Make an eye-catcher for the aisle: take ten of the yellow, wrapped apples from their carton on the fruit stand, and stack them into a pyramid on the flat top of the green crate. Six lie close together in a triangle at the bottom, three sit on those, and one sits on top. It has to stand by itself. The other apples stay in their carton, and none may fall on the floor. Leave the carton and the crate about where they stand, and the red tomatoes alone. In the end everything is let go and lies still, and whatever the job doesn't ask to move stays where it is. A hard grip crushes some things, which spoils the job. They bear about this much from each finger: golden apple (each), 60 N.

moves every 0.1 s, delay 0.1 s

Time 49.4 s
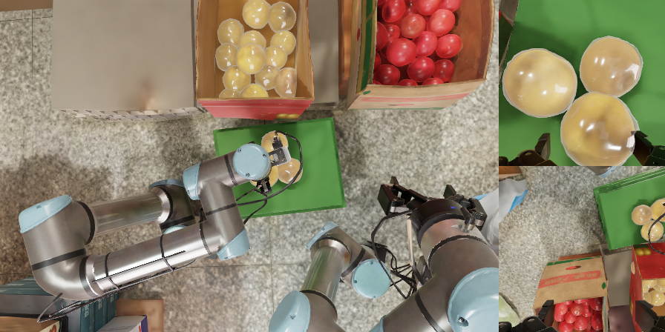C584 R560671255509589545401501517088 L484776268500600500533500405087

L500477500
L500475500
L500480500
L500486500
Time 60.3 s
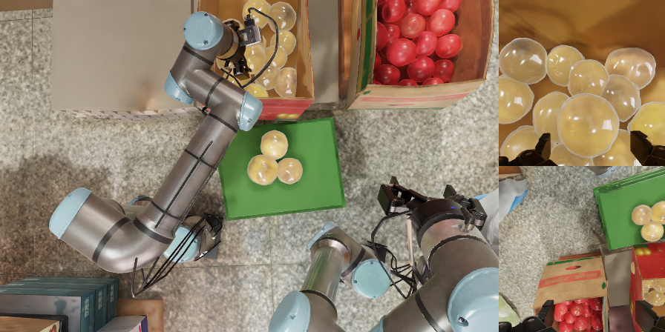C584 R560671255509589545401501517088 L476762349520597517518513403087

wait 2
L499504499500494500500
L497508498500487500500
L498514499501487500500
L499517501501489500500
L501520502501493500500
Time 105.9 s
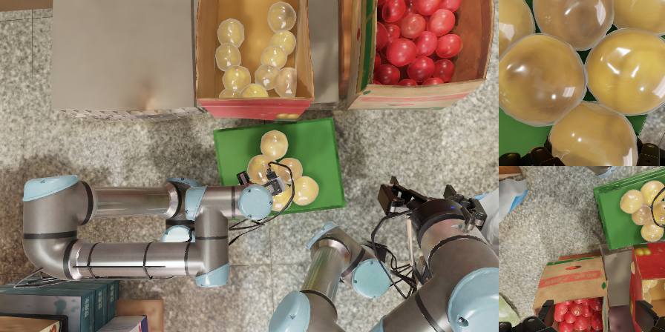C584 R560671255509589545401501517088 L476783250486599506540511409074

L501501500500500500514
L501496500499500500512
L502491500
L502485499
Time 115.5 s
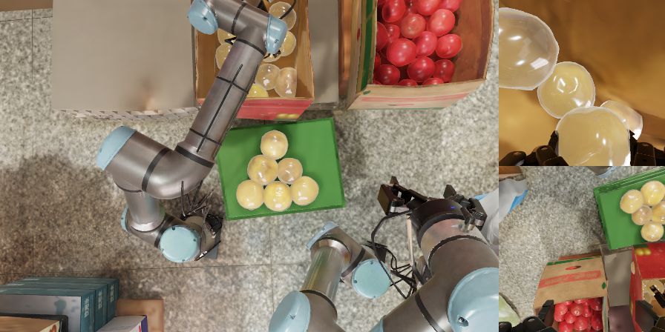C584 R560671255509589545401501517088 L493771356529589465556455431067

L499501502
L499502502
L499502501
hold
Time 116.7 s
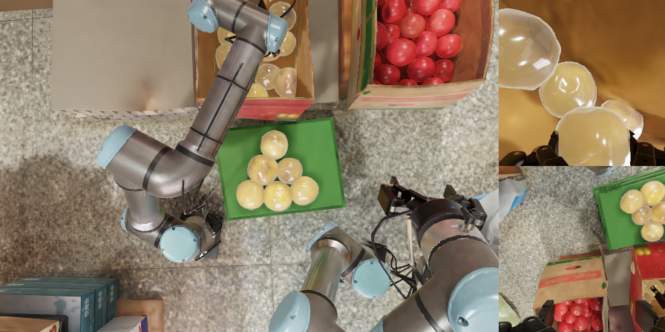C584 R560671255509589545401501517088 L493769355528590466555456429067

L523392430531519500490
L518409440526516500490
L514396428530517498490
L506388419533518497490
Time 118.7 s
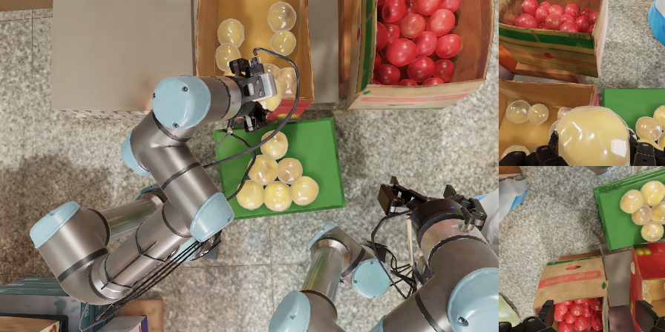C584 R560671255509589545401501517088 L492700304536590526521519404067

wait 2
L504509497499502502490
L512533489497507506490
L521568475494515513490
L528605459492524520490
L523592462493521518490
L521612450492526521490
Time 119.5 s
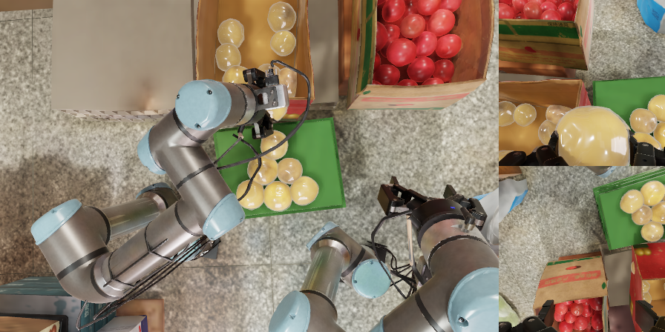C584 R560671255509589545401501517088 L497717298528594517506516402067

L514624441491530524490
L508601451493524519490
L501607446492526521490
L495599449493525519490
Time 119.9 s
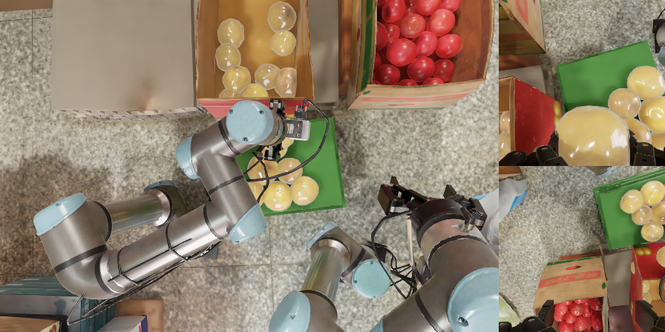C584 R560671255509589545401501517088 L500743286514599507483509402067

L492584456494521517490
L493561468495515512490
L494538480497509508490
L496520489498505504490
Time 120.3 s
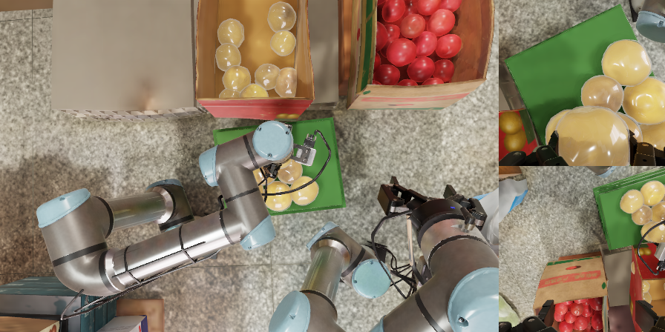C584 R560671255509589545401501517088 L499761276502600501467501406067

L498510494499503502490
L499504497
L500502498
hold
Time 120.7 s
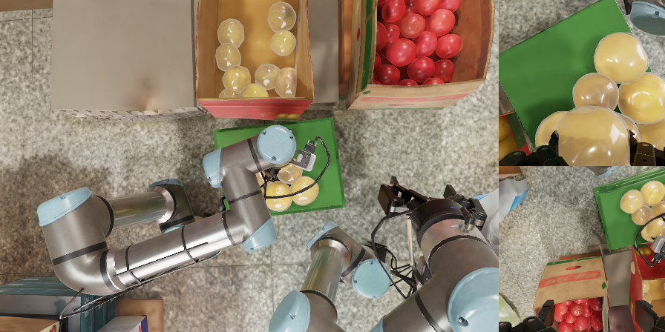C584 R560671255509589545401501517088 L498764275500600500464500407067

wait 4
L500506500
L499512500
L499517500
L499519500
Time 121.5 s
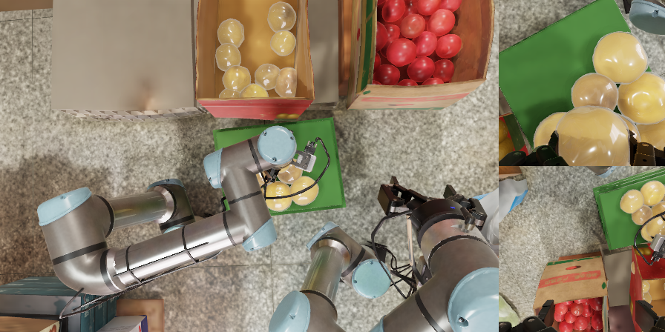C584 R560671255509589545401501517087 L498765275500600500464500407067

L500518500
L500517500
L500513500
L500509500
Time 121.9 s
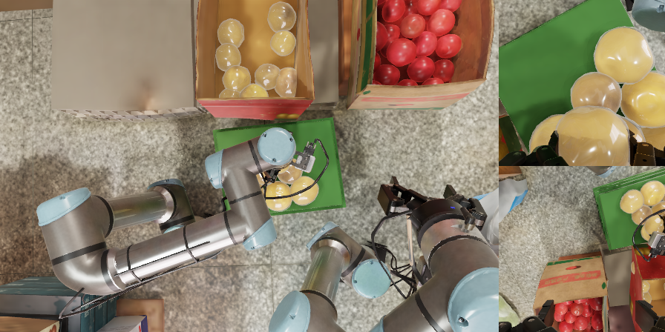C584 R560671255509589545401501517087 L498770275500600500464500407067

L500506501500499500514
L500504501500499500511
L499503501500500500511
L499503501500500500511
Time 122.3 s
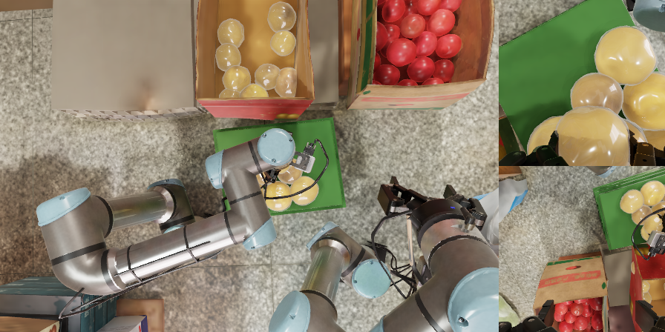C584 R560671255509589545401501517087 L498771275500600500464500407068

L499498501500500501510
L500492501
L500486501
L500481501
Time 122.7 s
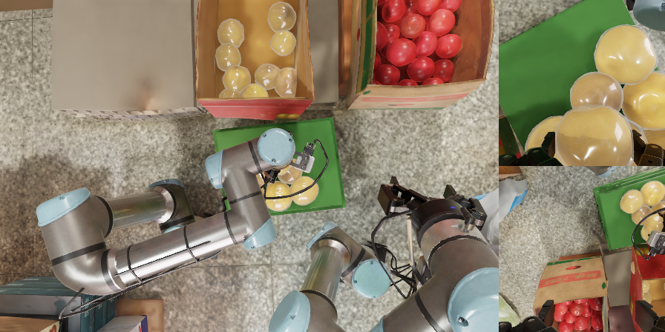C584 R560671255509589545401501517087 L498770275500600500464500407078

L500478501
L500481500
L500481500500500500509
L500480500500500500509
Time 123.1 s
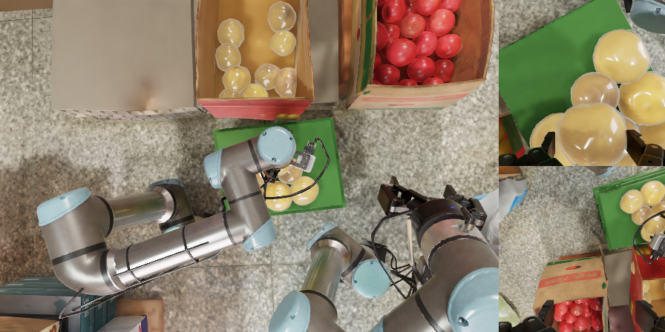C584 R560671255509589545401501517087 L498765275500600500464499407078

L500478501500500500509
L501477501500500500509
L501482501
L501487500
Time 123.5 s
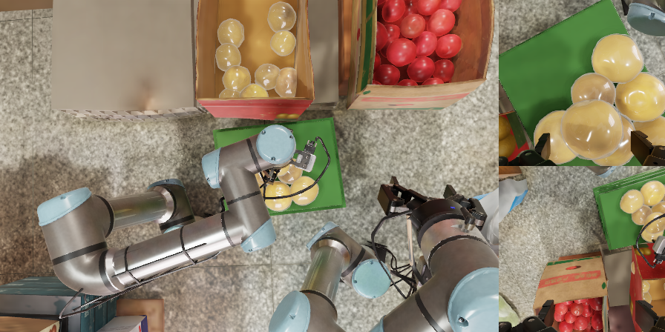C584 R560671255509589545401501517087 L498760275500600500464500407087

L500492500
L500496500
hold
hold
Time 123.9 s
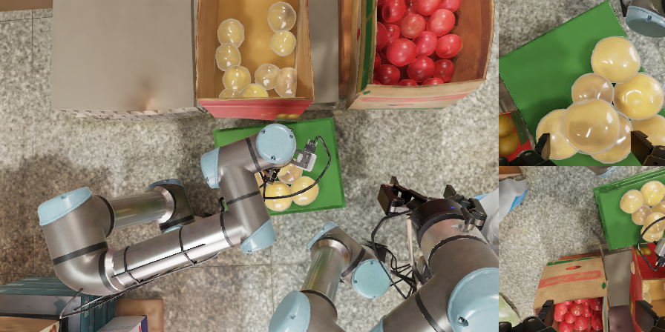C584 R560671255509589545401501517087 L498758275500600500464500407087

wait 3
L502495504501499499500
L507481513502498496500
L514459528503497492500
L519434545506495488500
L521409562508494484500
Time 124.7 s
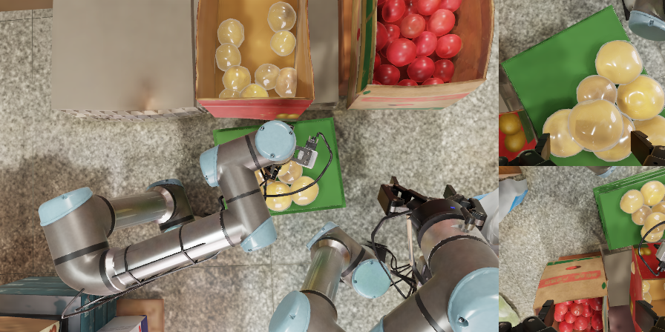C584 R560671255509589545401501517087 L500752279504600501466502406087

L519390575510492481500
L513410562509494485500
L507402567510493484500
L499399569512492484500
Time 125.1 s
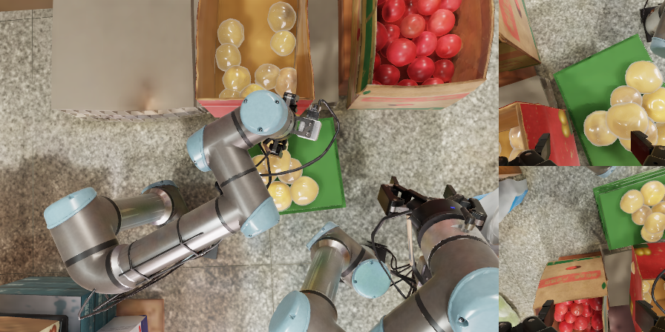C584 R560671255509589545401501517087 L505729295517598509473514405087

L492393573513492483500
L491415558511493487500
L487420554511494488500
L485431545510495490500
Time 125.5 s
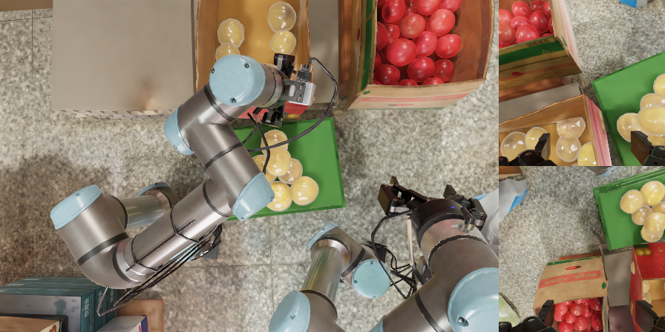C584 R560671255509589545401501517087 L504706310529594520481526405087

L486445536508496492500
L489461525506497495500
L493477515503498497500
L496488508
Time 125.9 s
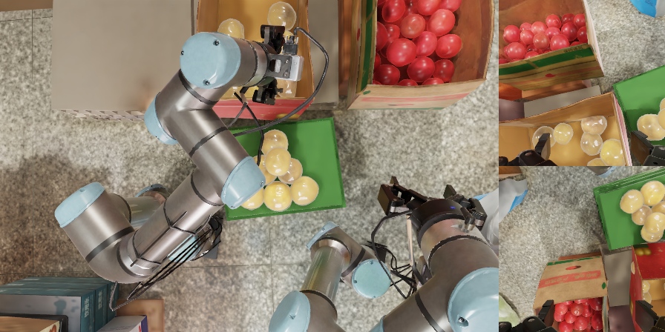C584 R560671255509589545401501517087 L501693318534590527486533407087

L498494504
L499497502
hold
hold
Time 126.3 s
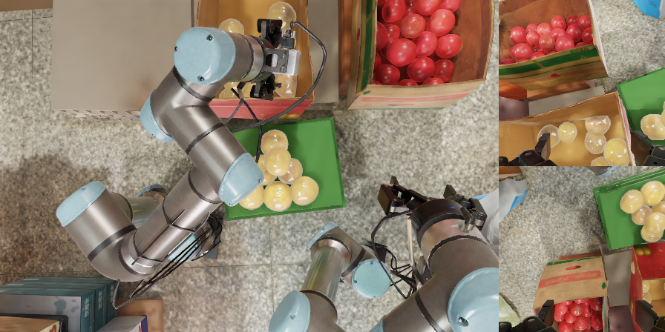C584 R560671255509589545401501517087 L501692319534590527487533407087

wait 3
L503525510495498502500
L505585534482494507500
L497663560464487511500
L496651555467488510500
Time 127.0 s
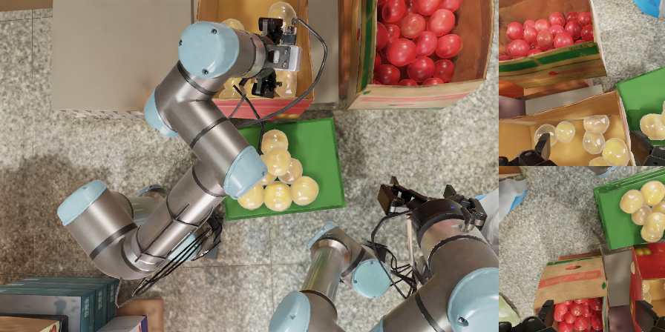C584 R560671255509589545401501517087 L502703324530593521488525404087

L494621542473490507500
L477651544465485507500
L479616531473488505500
L464649533465483505500
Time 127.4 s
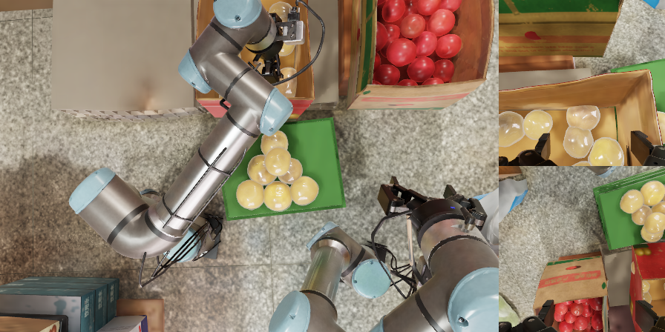C584 R560671255509589545401501517087 L499738336522597497498497400087

L470615523473486503500
L468606518474487502500
L477573511482490501500
L485547506488494501500
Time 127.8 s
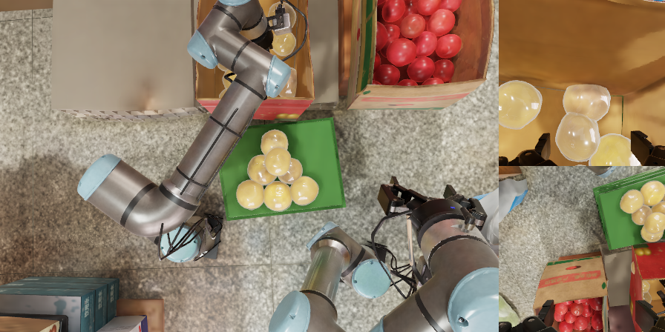C584 R560671255509589545401501517087 L492766342521595477510475404087

L491527503493496500500
L496514501497498500500
L498507500
L499503500
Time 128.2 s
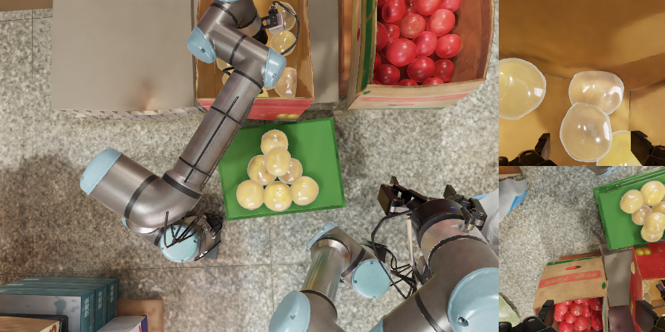C584 R560671255509589545401501517087 L490772342522594472512469406087

hold
hold
hold
hold
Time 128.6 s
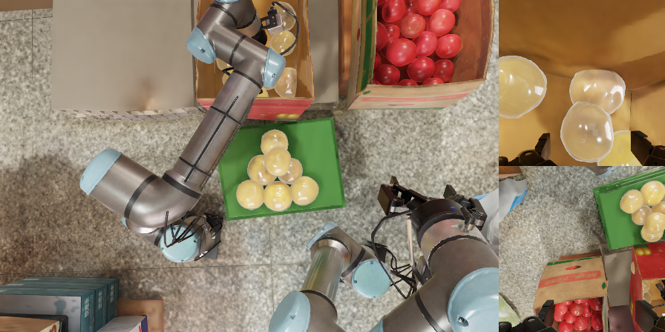C584 R560671255509589545401501517087 L489772342522594472513469406087

hold
L495487500502499503500
L479455498507495509500
L457412493514489516500
L434374485520484521500
L442390486518486518500
L434385480520484518500
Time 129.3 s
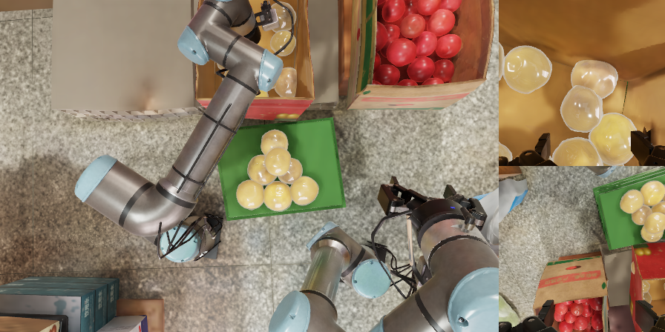C584 R560671255509589545401501517087 L479752341511598485525482405087

L442405480517486514500
L457430484513490510500
L471454489508493506500
L484474493505497503500
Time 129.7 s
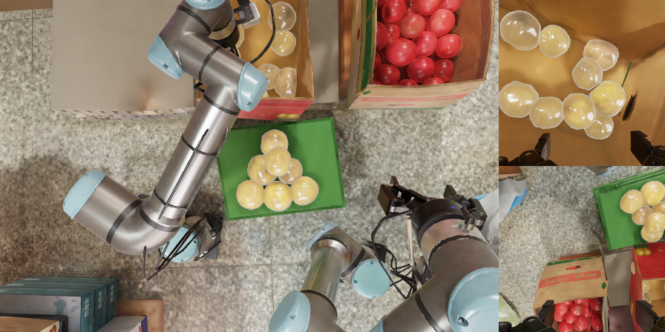C584 R560671255509589545401501517087 L467732337501600498536498407087

L492486496502498501500
L496493498
L498495499
L499497499
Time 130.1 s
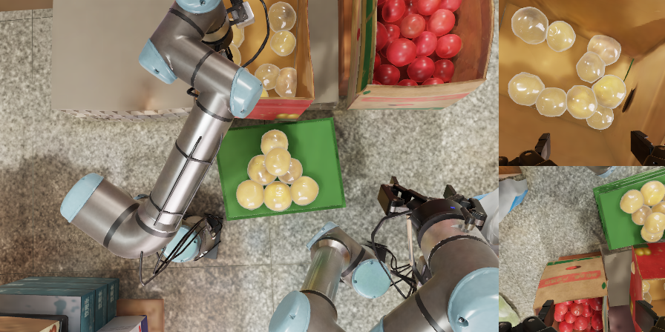C584 R560671255509589545401501517087 L465729336500600500537500407087

hold
hold
hold
hold
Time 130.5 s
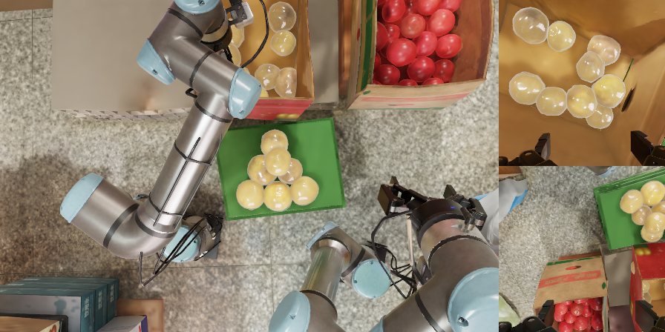C584 R560671255509589545401501517087 L465728336500600500537500407087

L501513513501498503500
L504544544504491511500
L507585581508483520500
L507581575507484519500
L508606593511479523500
L505582570509484518500
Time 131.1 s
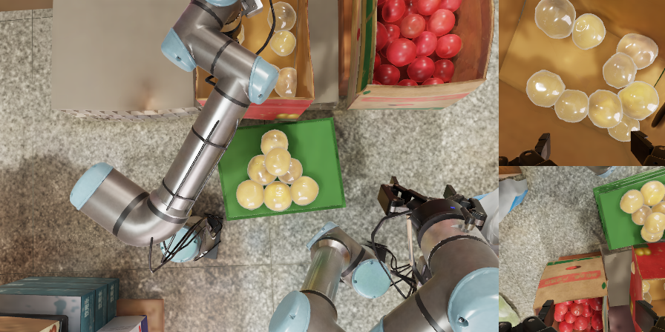C584 R560671255509589545401501517087 L466744352486599505548511413087

L504593574511482520500
L503583563511485517500
L502564547508489513500
L502544530506493509500
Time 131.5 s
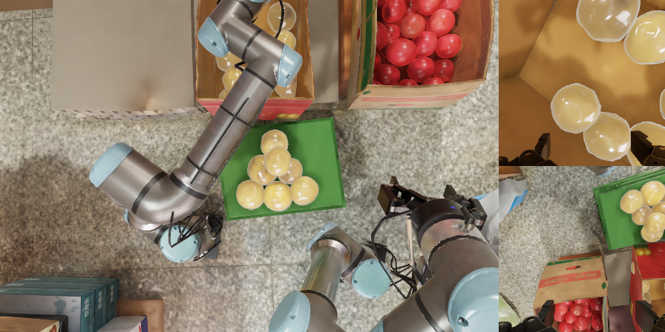C584 R560671255509589545401501517087 L467764369470595510557526422087

L501526516503496505500
L501514508501498503500
L501508504
L501505502
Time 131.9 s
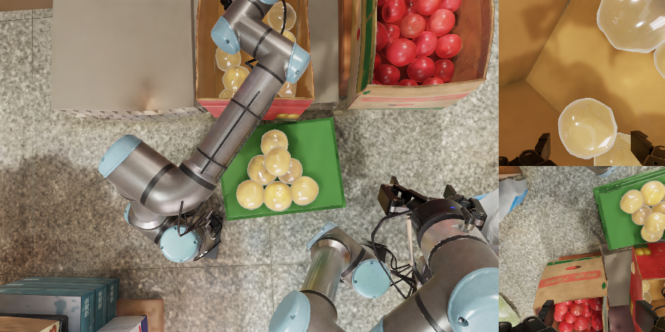C584 R560671255509589545401501517087 L467770373466593512558531425087

L501503501
hold
hold
hold
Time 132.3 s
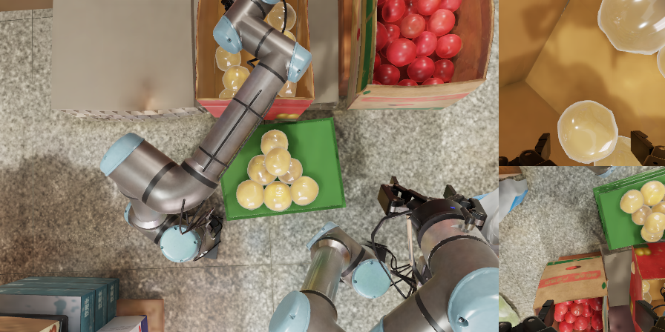C584 R560671255509589545401501517087 L467771373465593512558531425087

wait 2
L498505500
L496511501
L494516502
L492520502
L493517502
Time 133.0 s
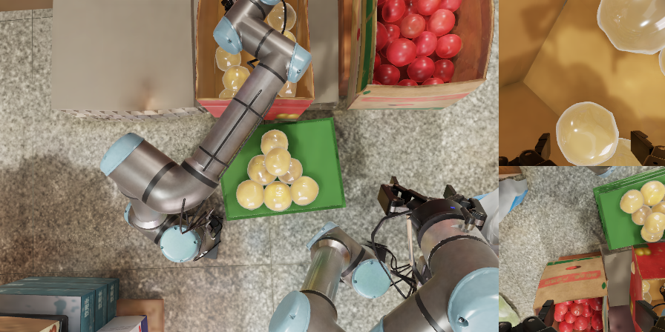C584 R560671255509589545401501517087 L467774374465593511558531424087

L492517502
L492518502
L491519502
L491521503
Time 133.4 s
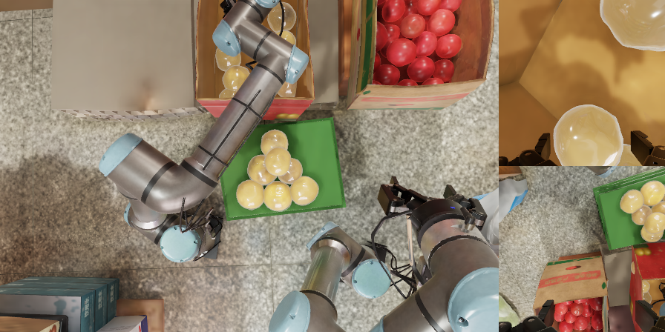C584 R560671255509589545401501517087 L465778374465593511558531424087

L492517502
L493515502
L493513502
L495510501
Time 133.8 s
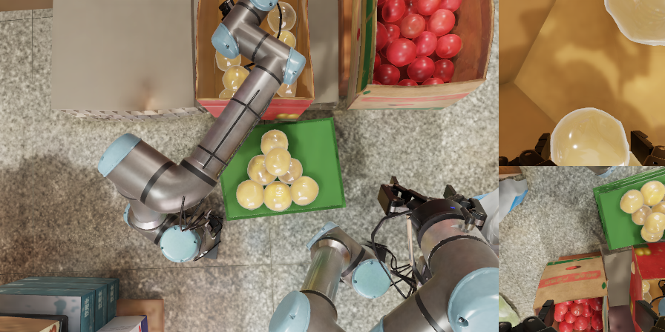C584 R560671255509589545401501517087 L463783375466593511558531424087

L496507501
L497504501501500500460
L498502500501500500460
L498500500500500500460
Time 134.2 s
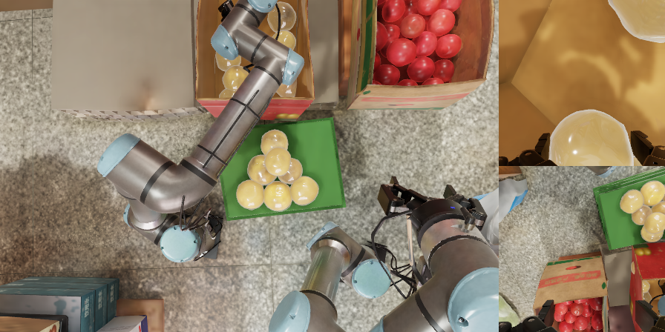C584 R560671255509589545401501517087 L463785375466593511558531424087

hold
L499499499500500499460
L500499499500500499460
L502493499500500500460
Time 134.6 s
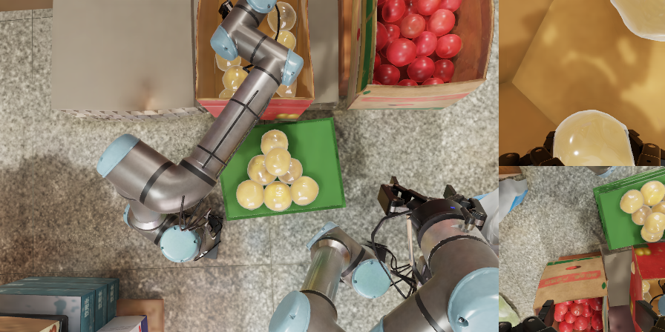C584 R560671255509589545401501517087 L462784375466593512558531424075

L505488499
L507483498
L509478498
L510477498
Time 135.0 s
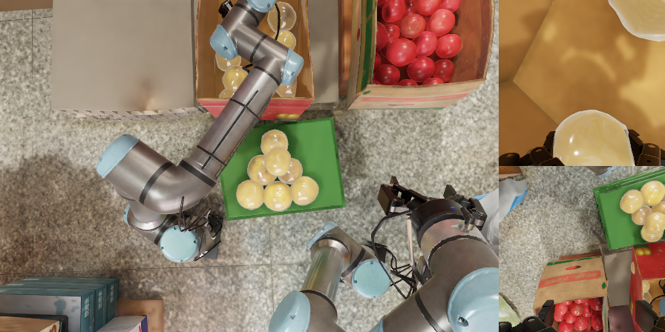C584 R560671255509589545401501517087 L463782375466593511558531424075

L510476498
L510475498
L510475498
L508481498
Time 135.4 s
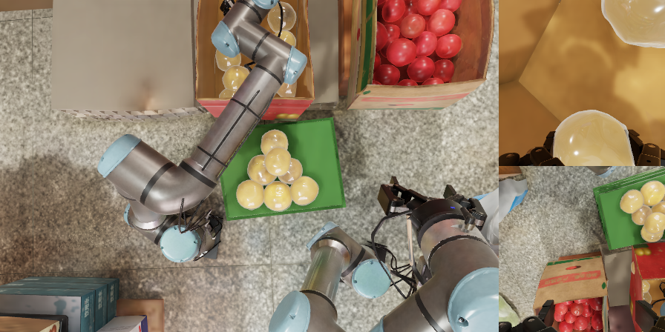C584 R560671255509589545401501517087 L465776374466593512558531424075

L506487499
L504492500
L503496500
L502498501
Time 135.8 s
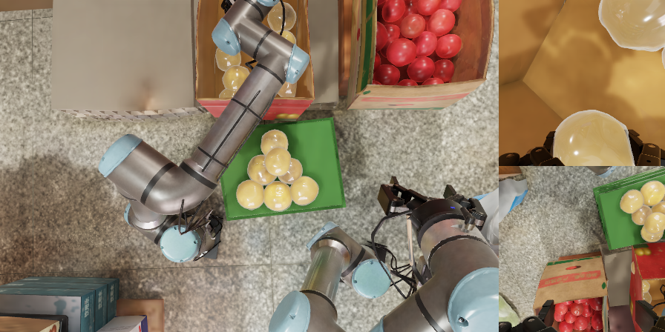C584 R560671255509589545401501517087 L466773373466593512558531424075

L502499501
hold
hold
L500502500
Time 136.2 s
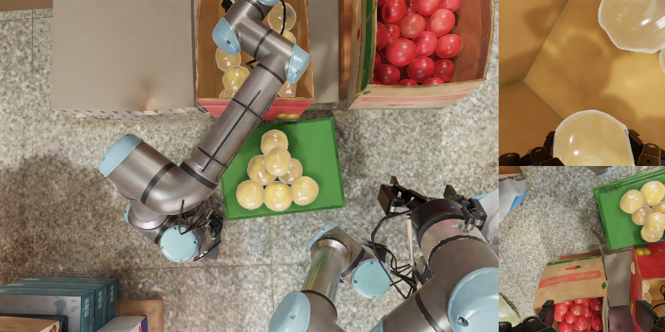C584 R560671255509589545401501517087 L467772374466593512558531424075

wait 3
L504492493500503498490
L517466475499510493490
L533430446498521487490
L546392411497533480490
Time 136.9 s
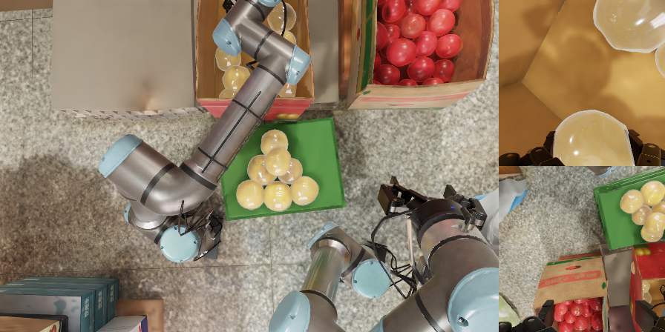C584 R560671255509589545401501517087 L469769371469594513555529422075

L539405420497530483490
L539387395498537479490
L526416419499529484490
L523402398499535481490
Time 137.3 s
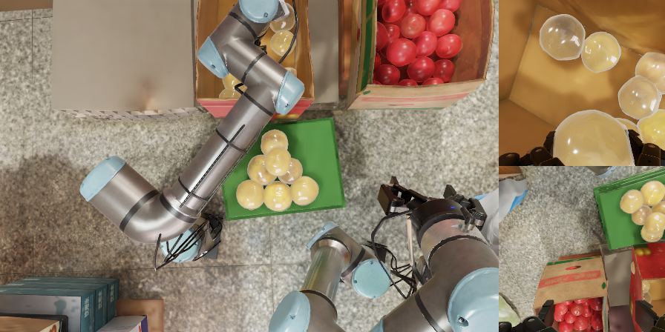C584 R560671255509589545401501517087 L479744350488598516535520409075

L515426421500527486490
L511417404501532484490
L506419401502533483490
L503437420501527487490
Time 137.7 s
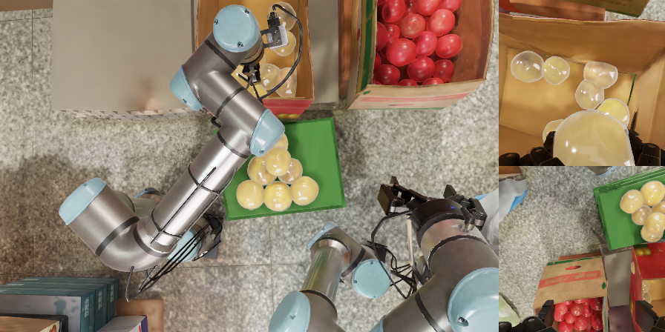C584 R560671255509589545401501517087 L483725329505598517514516402075

L499449432501522489490
L498468456501514493490
L498480473501509495490
L499489485500505497490
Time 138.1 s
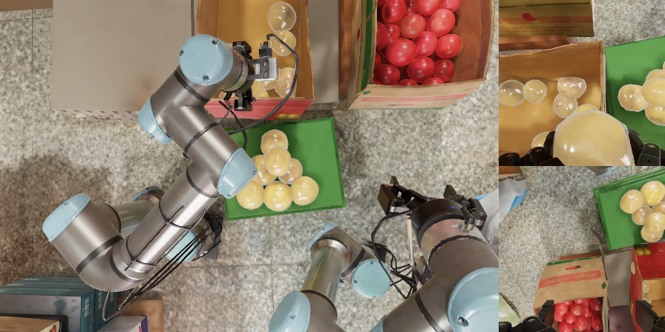C584 R560671255509589545401501517087 L483714314516597516498517401075

L499494492
L499496495
L499497497
L499497498
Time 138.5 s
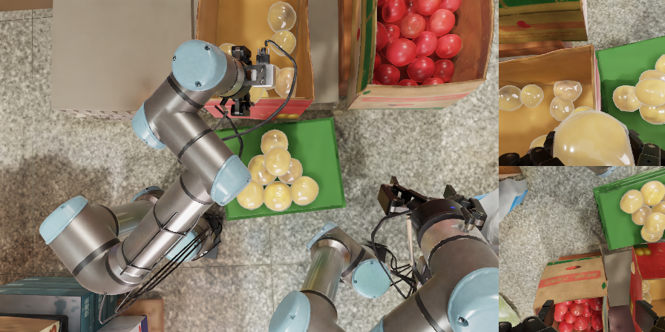C584 R560671255509589545401501517087 L483713312518597516496517401075

L499498499
hold
hold
hold
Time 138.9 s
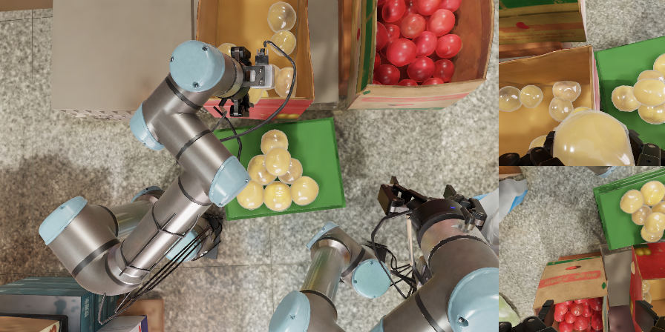C584 R560671255509589545401501517087 L483712311518597515496516401075

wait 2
L506506495500504501490
L520520480500515504490
L538542456500531507490
L554566428499548511490
L562588401499564514490
L550574416499554512490
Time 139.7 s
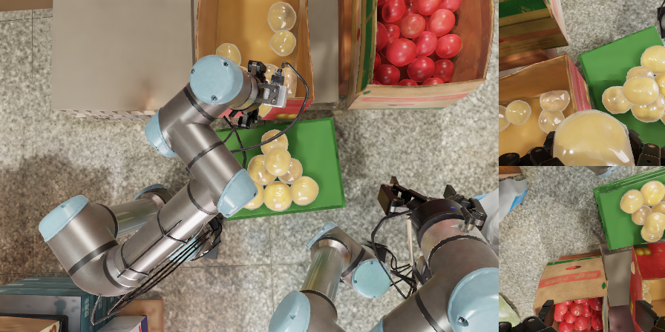C584 R560671255509589545401501517087 L492723300516598510468515406075

L544585402499561513490
L534590396499565513490
L524573416499552510490
L516576413499554511490
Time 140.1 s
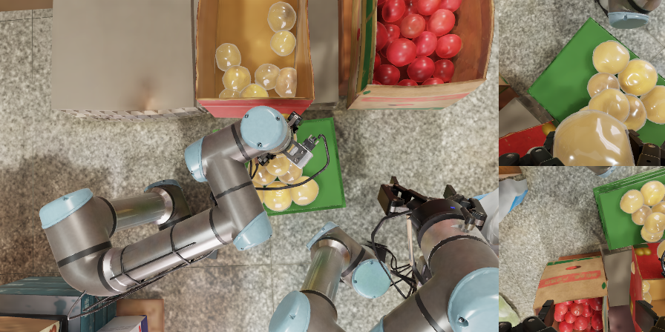C584 R560671255509589545401501517087 L503743276508600503425508435075

L508570421499549510490
L503559434499542508490
L500543453499530506490
L499527471499519504490
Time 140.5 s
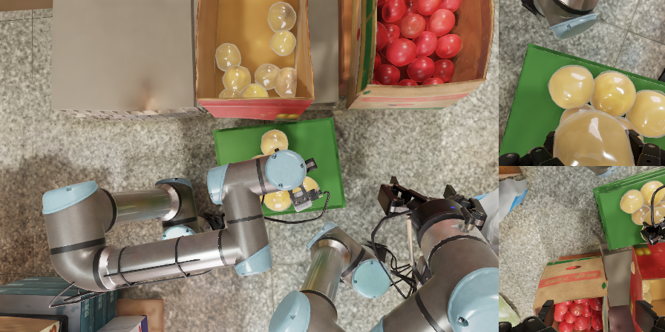C584 R560671255509589545401501517087 L505758259502600500406502467075

L499515485500510502490
L500508492500505501490
L500504496
L500502498
